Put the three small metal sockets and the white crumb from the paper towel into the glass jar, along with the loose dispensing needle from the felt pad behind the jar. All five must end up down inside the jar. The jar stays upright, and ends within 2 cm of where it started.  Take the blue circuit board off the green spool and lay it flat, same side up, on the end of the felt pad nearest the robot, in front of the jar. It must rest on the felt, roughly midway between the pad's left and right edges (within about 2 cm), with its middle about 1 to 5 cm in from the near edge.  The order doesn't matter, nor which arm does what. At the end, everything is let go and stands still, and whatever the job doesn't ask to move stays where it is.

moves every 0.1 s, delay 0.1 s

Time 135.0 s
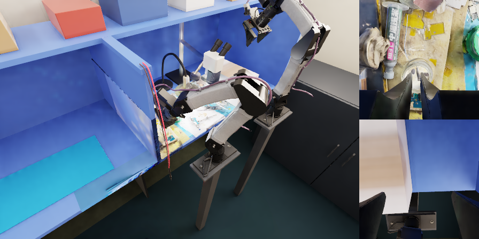C544 R602604504470586540580500559087 L484665408459575552579500562010

L498486501502500505500
L496473502504500511500
L495463502506500515500
L496460502506500516500
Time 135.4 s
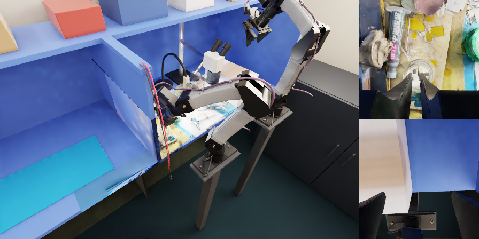C544 R602604504470586540580500559087 L483659409453570554578505562010

L506468496503500506500
L515473491501500497500
L519475488500500492500
L519472490501501492500
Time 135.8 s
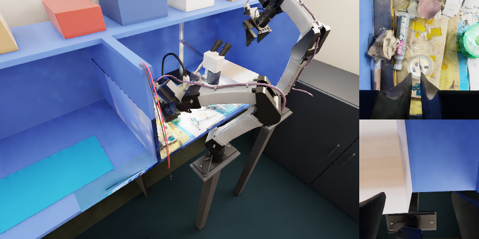C544 R602604504470586540580500559087 L487651405454571553577504563010

L512479496502502497500
L504486502503503501500
L503495503503503501500
L503497503502502500500
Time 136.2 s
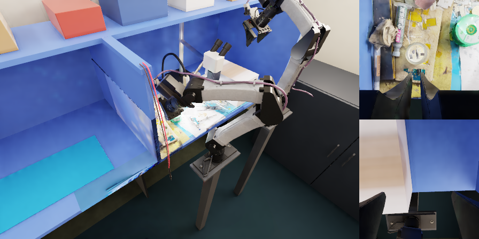C544 R602604504470586540580500559087 L489646403456573553577501563010

L503498503
L503498503
L502498503
L502498502
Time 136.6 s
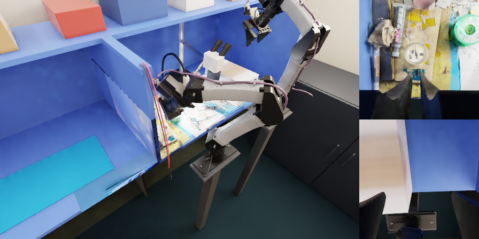C544 R602604504470586540580500559087 L490646404456572554578501563010

L501499501
hold
hold
hold
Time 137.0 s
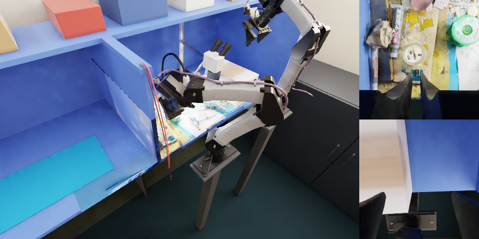C544 R602604504470586540580500559087 L490646404457572555578500562010

hold
hold
hold
hold
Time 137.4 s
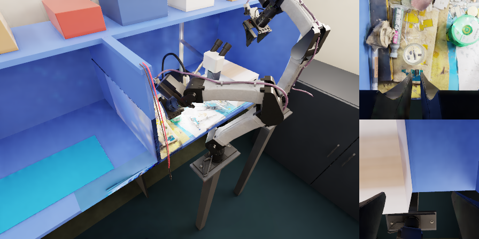C544 R602604504470586540580500559087 L490646404457572555578500562010

hold
hold
hold
hold
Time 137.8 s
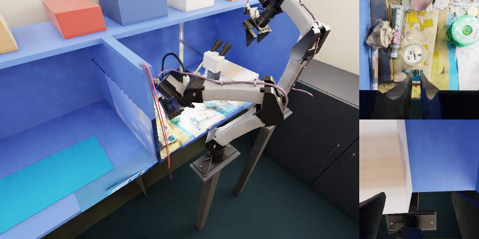C544 R602604504470586540580500559087 L490645404457572555578500562010

hold
hold
hold
hold
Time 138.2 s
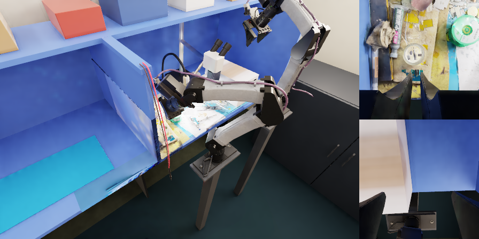C544 R602604504470586540580500559087 L490645404457572555578500562010

done
